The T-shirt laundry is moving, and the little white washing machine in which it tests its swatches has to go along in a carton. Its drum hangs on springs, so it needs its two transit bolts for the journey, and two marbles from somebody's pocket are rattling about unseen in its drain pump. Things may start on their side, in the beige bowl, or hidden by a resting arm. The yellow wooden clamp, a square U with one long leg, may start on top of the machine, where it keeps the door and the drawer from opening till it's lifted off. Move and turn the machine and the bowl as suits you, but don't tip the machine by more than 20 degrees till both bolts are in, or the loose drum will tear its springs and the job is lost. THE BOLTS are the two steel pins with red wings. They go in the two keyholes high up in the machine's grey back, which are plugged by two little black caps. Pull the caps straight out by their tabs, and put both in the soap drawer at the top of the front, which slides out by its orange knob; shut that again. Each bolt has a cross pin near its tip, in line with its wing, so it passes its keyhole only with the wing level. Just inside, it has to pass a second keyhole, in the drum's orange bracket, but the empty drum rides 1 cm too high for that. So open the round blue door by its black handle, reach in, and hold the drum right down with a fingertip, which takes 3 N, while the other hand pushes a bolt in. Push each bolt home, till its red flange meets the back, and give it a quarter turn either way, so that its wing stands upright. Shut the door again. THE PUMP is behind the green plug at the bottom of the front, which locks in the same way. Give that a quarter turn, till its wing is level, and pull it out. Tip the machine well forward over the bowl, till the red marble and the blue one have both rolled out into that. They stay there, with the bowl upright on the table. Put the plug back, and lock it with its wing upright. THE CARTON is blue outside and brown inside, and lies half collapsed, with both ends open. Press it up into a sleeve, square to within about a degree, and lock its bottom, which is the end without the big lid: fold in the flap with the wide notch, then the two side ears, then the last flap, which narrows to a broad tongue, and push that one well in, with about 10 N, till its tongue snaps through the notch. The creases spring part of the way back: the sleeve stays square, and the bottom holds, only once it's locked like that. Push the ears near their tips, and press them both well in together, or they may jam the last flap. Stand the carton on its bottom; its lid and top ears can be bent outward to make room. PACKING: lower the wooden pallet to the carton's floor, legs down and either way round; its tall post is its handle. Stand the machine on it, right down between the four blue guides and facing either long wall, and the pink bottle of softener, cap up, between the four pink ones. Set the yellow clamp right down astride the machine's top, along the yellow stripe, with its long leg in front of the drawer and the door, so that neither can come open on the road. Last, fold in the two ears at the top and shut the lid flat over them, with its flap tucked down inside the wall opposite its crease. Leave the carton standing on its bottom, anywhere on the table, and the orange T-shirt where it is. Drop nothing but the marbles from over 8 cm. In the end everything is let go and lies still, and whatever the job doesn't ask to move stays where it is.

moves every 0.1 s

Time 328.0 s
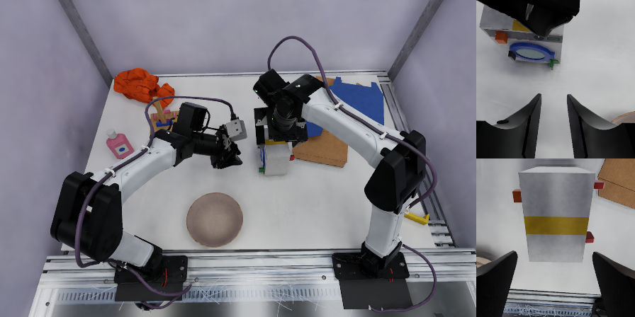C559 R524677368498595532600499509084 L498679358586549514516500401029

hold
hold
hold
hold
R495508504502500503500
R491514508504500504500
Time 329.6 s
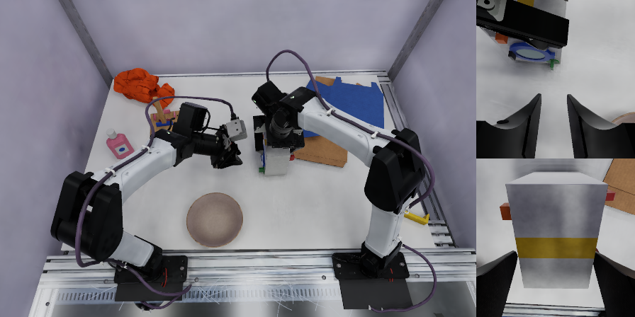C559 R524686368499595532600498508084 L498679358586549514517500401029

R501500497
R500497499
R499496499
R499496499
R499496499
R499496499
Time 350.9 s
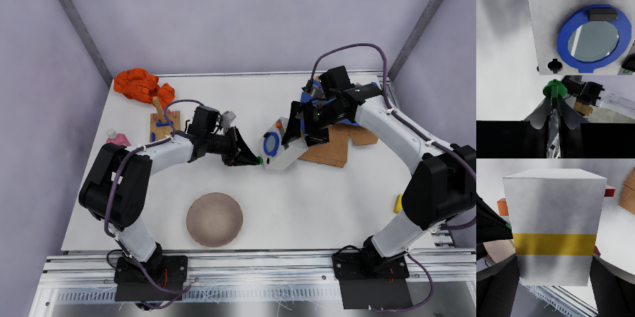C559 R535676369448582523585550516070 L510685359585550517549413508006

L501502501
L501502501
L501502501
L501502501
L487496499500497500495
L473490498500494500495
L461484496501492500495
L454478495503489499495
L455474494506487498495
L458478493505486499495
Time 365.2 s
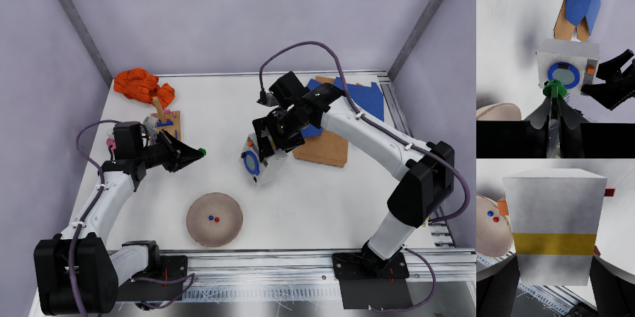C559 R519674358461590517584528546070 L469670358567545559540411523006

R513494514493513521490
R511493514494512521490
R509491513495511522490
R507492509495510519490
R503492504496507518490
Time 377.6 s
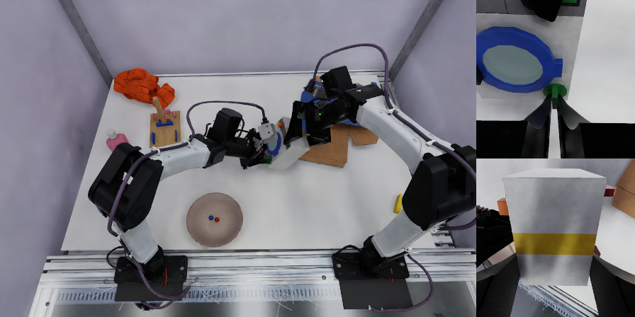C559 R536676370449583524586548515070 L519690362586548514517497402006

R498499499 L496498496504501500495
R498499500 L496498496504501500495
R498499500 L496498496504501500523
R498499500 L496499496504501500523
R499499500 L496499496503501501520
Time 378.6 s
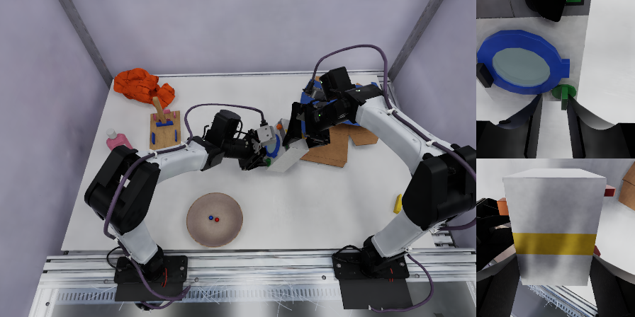C559 R535676368448583521585550515070 L517690362586548516517502401027

R502499506 L500500497
R502499506 L494499494497501501500
R502499506 L490499492496501501500
R502499506 L487499490496502501500
R503501504 L483494494498501500500
R505504501500501496490 L479490497499500499500
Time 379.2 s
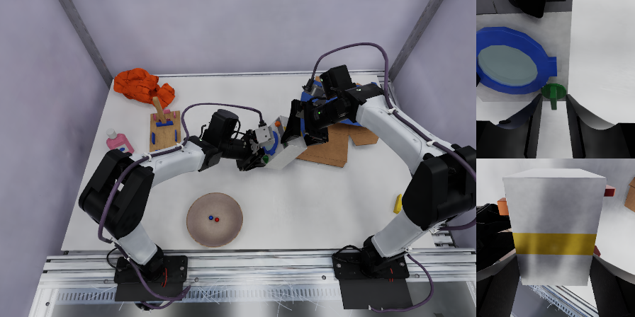C559 R533674369445580523583553516070 L515688360586549515516503401027

R507506501500501495490 L483493497
R509507501500501494490 L488495499
R510510498499501494490 L492499501
R510511497498501494490 L494503501
R510511497498501494490 L494503501
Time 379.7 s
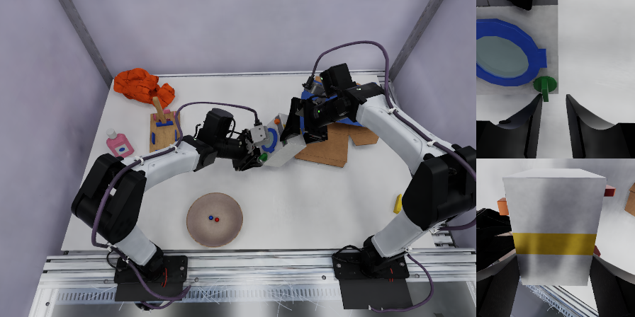C559 R533673370445580525583553517070 L513686359586548514515502401027

R509510497498501495490 L494502502
R507509496498500496490 L495502501
R505507496498500497490 L496502501
R502506495 L498501500
R501505496
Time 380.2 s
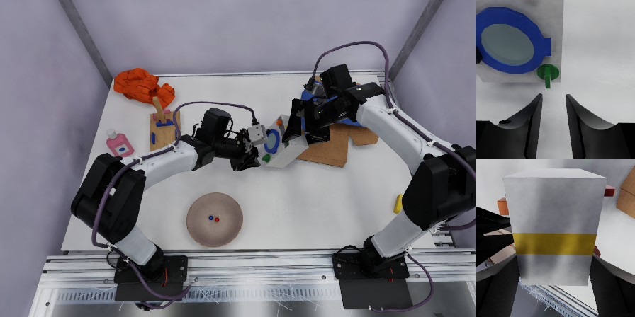C559 R535675370449582525586549516070 L512686359586548514516501401027

R501504497
R501504497
R500503498
R499501499
hold
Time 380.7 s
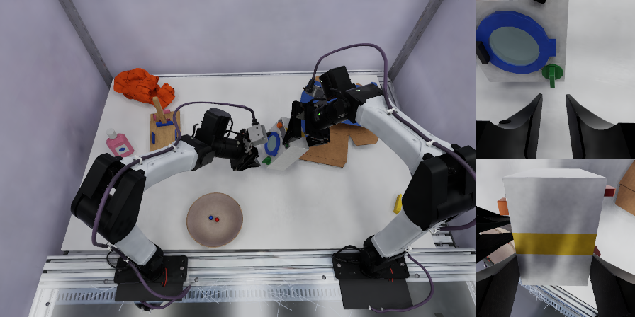C559 R535676369449583523586549515070 L512686359586548514516501401027

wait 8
R503500486497500499490 L492497498498499500500
R507500471494501496490 L483494495495498501500
R510501457491502494490 L475492493493498501500
R511500458492502494490 L480492492494499501500
R509496453492504493490 L487493496491496499500
R508495453492506491490 L493495500489493497500
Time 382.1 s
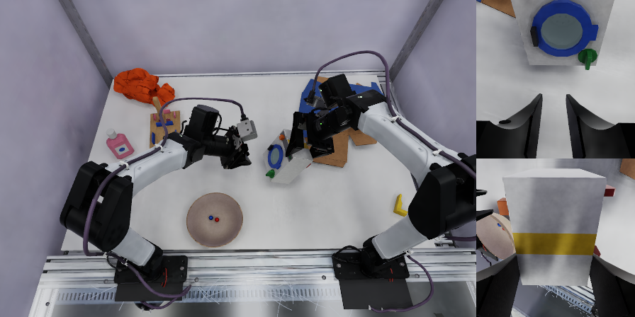C559 R537677358453587517588545512070 L504683359586549516520496402027

R507498451491508490490 L495494504487490495500
R508499446489510487490 L495493507485487494500
R509500445489511485490 L496492508484486493500
R511501448490512483490 L497491508485487493500
R512501448492513481490 L498490510485486492500
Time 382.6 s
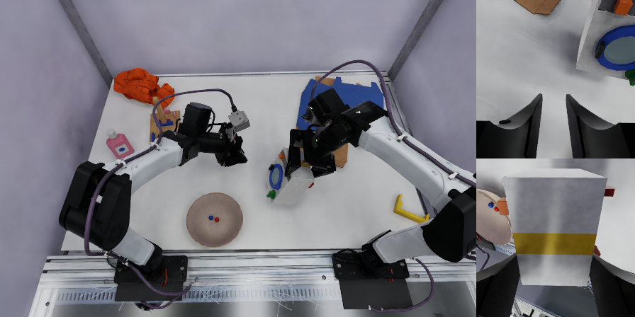C559 R536675341464593511593536504070 L501682361585548521534480408027

R515500447494515478490 L498489511485486491500
R516501453496515478490 L499489511487487492500
R515499455501517477490 L498489513486486490500
R514497459506519475490 L497489514485484489500
R503495467513518477490 L496488516483482487500
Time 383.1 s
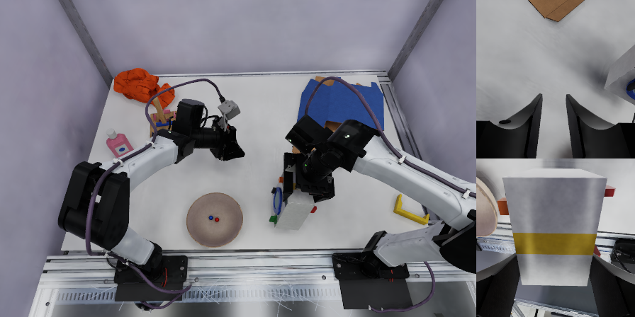C559 R533674322485598511599516497070 L498680365585545528546463420027

R493492475519517480490 L495490516482481486500
R482496494521515485490 L495490515483482486500
R475504509520515488490 L496490514485484485500
R480510518517514490490 L498490512488486487500
R487511519514509491490 L498490513488486486500
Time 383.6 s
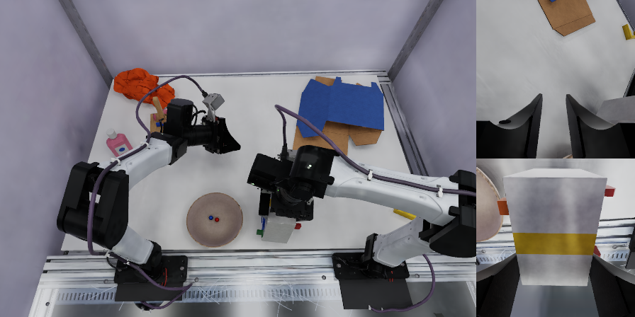C559 R522676314498598522599504491070 L495678370584539538555443439027

R491507516512503493490 L497488515488484485500
R497501513510501494490 L494487518488482483500
R502499512509501495490 L492487519488481481500
R502501514510502497490 L492487520489480481500
R500505516510503499490 L491486521490480481500
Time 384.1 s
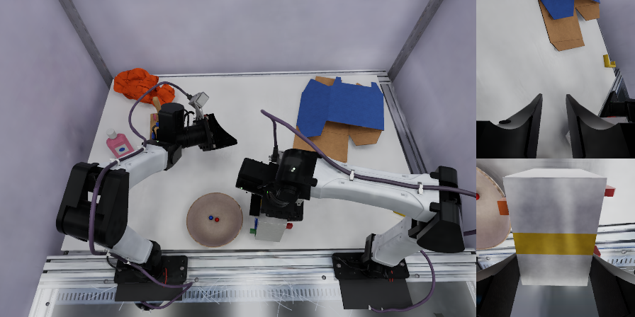C559 R517678314498597524599504491070 L492677373582531548553425460027

R501511515510503499490 L493487520492482484500
R504517514510503497490 L495488518495485487500
R510520512509503495490 L496490515497488490500
R513518512509503494490 L497492513498491492500
R512512512509502494490 L497494512499492495500
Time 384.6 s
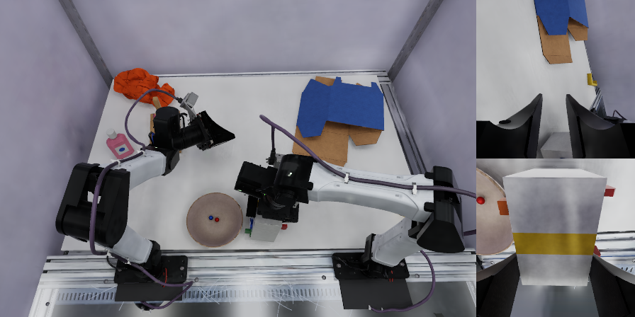C559 R515683315495597525599507490070 L490674376579525556547416472027

R514509511508502493490 L497497511500494497500
R516508511508502492490 L498500509500495499500
R519510510508502491490 L498502508500496500500
R522512509507502490490 L498504507500497501500
R522510509507502490490 L498504507500497501500
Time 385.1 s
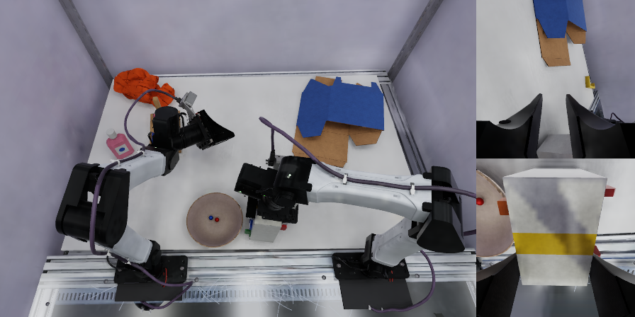C559 R515684315495597525599507491070 L490674376578524557546416472027

R521510509507502490490 L498504507500497501500
R521510509507502490490 L498504507500497501500
R521510509507502490490 L498504507500497501500
R521510509507502490490 L498504507500497501500
R521510509507502490490 L498504507500497501500
R521510509507503490490 L498504506500497501500
R520509509506503490490 L498503505
R518508510505503491490 L499503504
R517507510505502491490 L500501503
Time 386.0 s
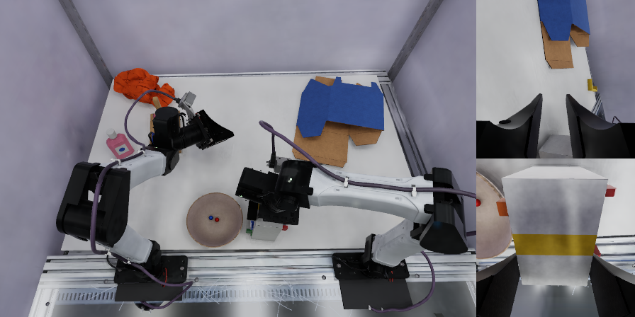C559 R516685315496596528599507491070 L489675377576526559548416474027

R515506509504502492490 L501499502
R514505509504502492490 L501498501
R512504507503502493490 L501497501
R512503507503502494490 L501497500
R512503507503502493490 L501498500
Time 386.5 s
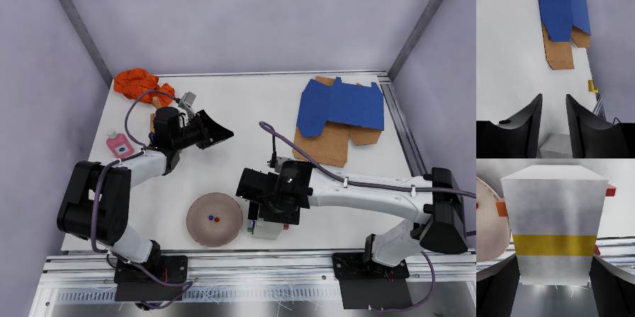C559 R516685315497596529599506491070 L489675378576525560548416474027

R512503507503502493490 L501498500
R512503507503501493490
R512503507503501493490
R512503507503501493490
R512503507503501493490
R512503507503501493490
R512503507503501493490
R507503504501501494490
R501503502500500494490
R498502502499500494490
R495502501498500494490
R496502500499500495490
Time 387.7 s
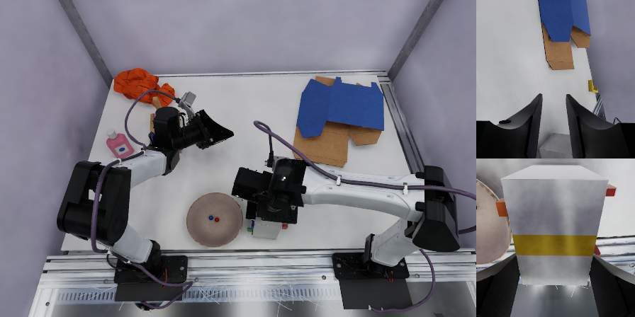C559 R515686316500596528600502491070 L489675378576525560548416474027

R497502500499500497490
R499502500500500498514
R499501500499500498509
R499501500499500498508
R498499499
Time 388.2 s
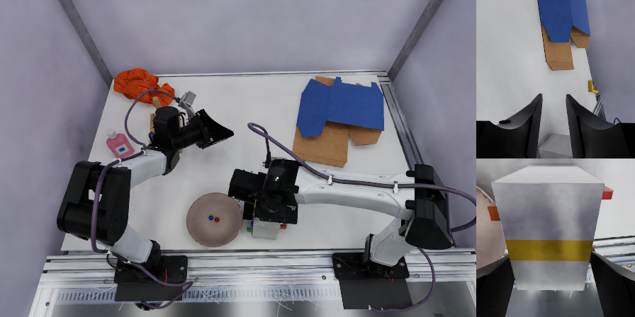C559 R516687316504596528600498491078 L489675378576525560548416474027

R497495499
R497494499
R497495499
R497496499500500502507
R497497499500500502507
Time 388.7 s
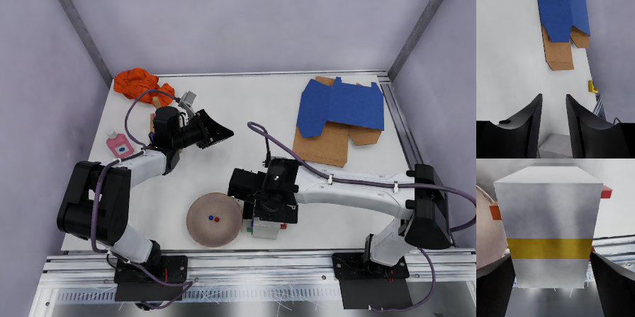C559 R516687316505596528600498490081 L489675378576525560548416474027

R497498499500500502505
R497498499
R497498499
R498498499
R505489497499500499500
R512479495498500496500
R514462499499492500500
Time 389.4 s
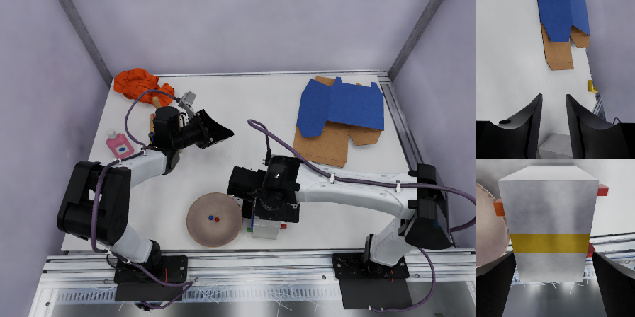C559 R516683316505596528600498490084 L489675378576525560548416474027

R515451502500485504500
R515457513502483511500
R514466523505485515500
R511485532507482514500
R505502537510477512500
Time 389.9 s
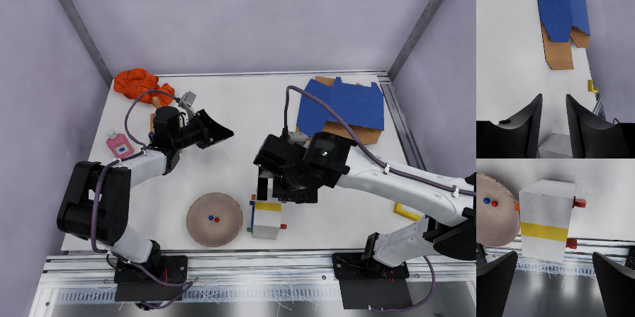C559 R522668324487594533599513501084 L489675378576525559548416474027

R498513541513473508500
R492516546516472508500
R488509536514476507500
R489507538517477507500
R491505541519477507500
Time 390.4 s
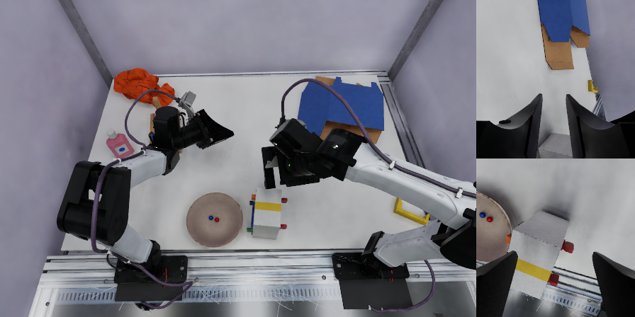C559 R524674337475588540595516525084 L489675378576525559548416474027

R494505536517481506500
R497505541519482504500
R496504543522480504500
R497504537520482503500
R501503540522483502500
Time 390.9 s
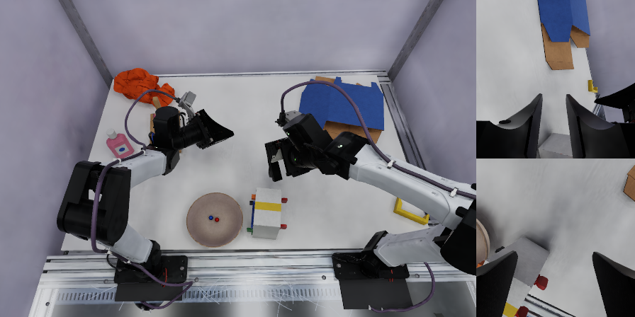C559 R527679350467581549590512541084 L489675378576525559548416474027

R501500543524482501500
R500498537522484501500
R505499540524485499500
R506498542526484498500
R505498535523486499500
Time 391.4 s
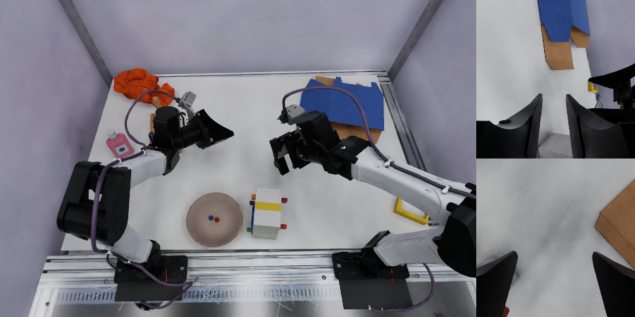C559 R532683362463572559584499554084 L489675378576525559548416474027

R510496538525487497500
R511494539527486495500
R507494532523487496500
R512494533525488494500
R514494535527488492500
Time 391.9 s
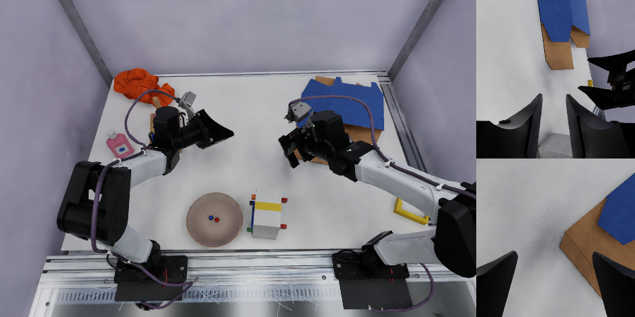C559 R539684373462561570578481559084 L489675378576525559548416474027

R521497536529488489500
R527497537530489486500
R527495535530489484500
R527492533530488483500
R528490530530489482500
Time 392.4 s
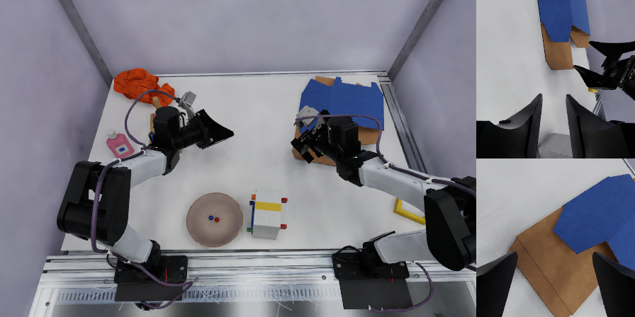C559 R553687384467548581569454556084 L489675378576525559548416474027

R529489527530490480500
R528489523530491479472
R528488520529491478472
R529486518528492477460
R530484516528493476469
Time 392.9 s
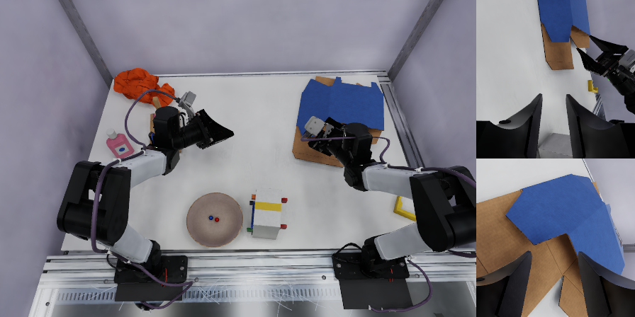C559 R567690391473536589551427545043 L489675378576525559548416474027

R529484513527494475476
R529486511526494474492
R528491510524494472500
R527492510522495472500
R517490507519495478500
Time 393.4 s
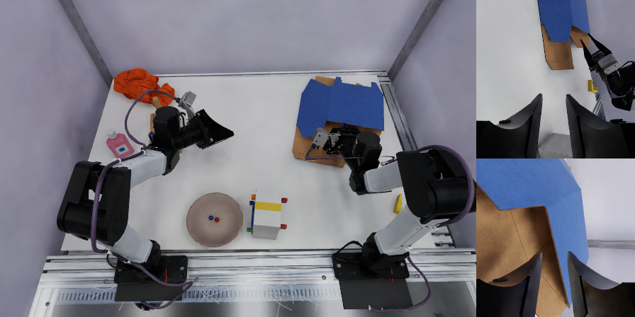C559 R581694396480528594526409532027 L489675378576525559548416474027

R509490506516495483500
R503490506513494487500
R502496506511495489500
R502499505508496490500
R501496505508496491500
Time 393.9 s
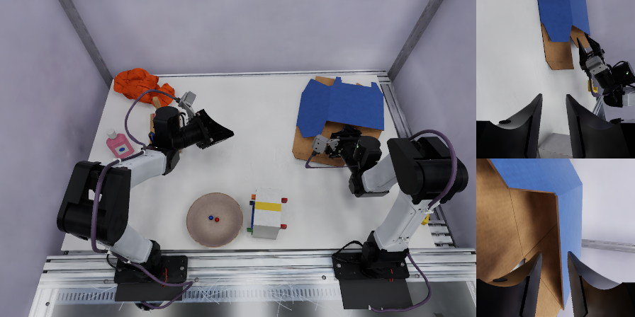C559 R584698397482526595513405529027 L489675378576525559548416474027

R501492506509496493500
R501489507509496494500
R501491508509497494500
R500491508509497494500
R499490507509497495500
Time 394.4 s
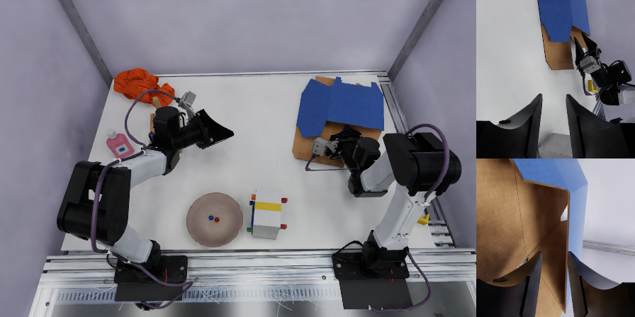C559 R585701399482527595507404528027 L489675378576525559548416474027

R499488505508497496500
R499485504508497497500
R499483504508497498500
R498483504508497498500
R497484504508497498500
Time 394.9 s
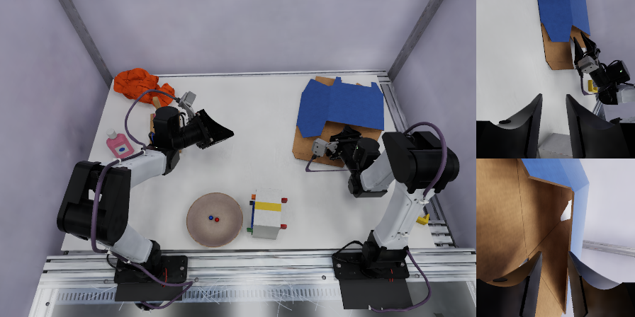C559 R586701399482526595505404527027 L489675378576525559548416474027

R497485503508497499500
R498488503506498499500
R499493501504499500500
R500498500
hold
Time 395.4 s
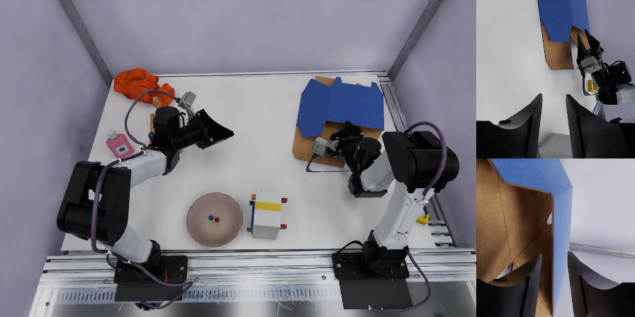C559 R585697400480519596504402520027 L489675378576525559548416474027

R500503499
R500503499
R501503499
R501503499
R500503499
R500503499
R501503499
R501503499
R503507506497501500500
R505511513496501500500
R508510521496501500500
R509507525
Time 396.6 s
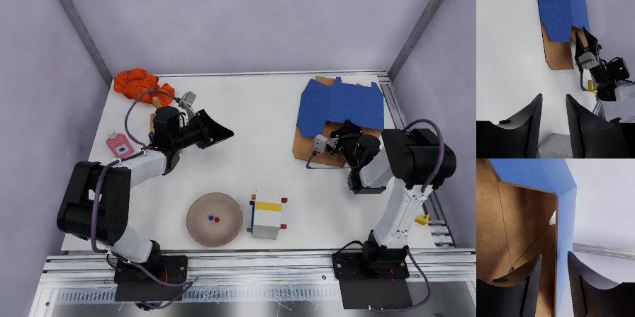C559 R587699404481521596504403522027 L489675378576525559548416474027

R506504518
R503503514499500500500
R500503511
R500503509
R500501507
